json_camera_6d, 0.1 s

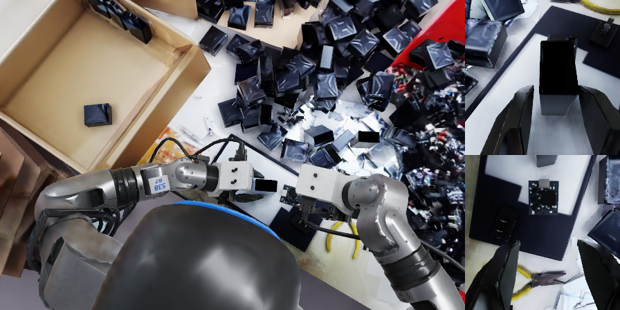R 162 77 675, -29 12 95, 28 -94 21, 48. L 52 63 730, 85 18 49, -8 97 -22, 36. Camera 760, 0 -21 -98
{"right": {"position": [0.162, 0.077, 0.675], "rotation": [-0.915, -0.323, -0.242, 0.277, -0.938, 0.207], "gripper": 0.048}, "left": {"position": [0.052, 0.063, 0.730], "rotation": [0.515, -0.146, -0.845, -0.085, 0.972, -0.220], "gripper": 0.036}}

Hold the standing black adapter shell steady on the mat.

{"right": {"position": [0.162, 0.077, 0.675], "rotation": [-0.914, -0.326, -0.243, 0.278, -0.937, 0.210], "gripper": 0.047}, "left": {"position": [0.049, 0.064, 0.735], "rotation": [0.532, -0.144, -0.834, -0.086, 0.971, -0.222], "gripper": 0.008}}
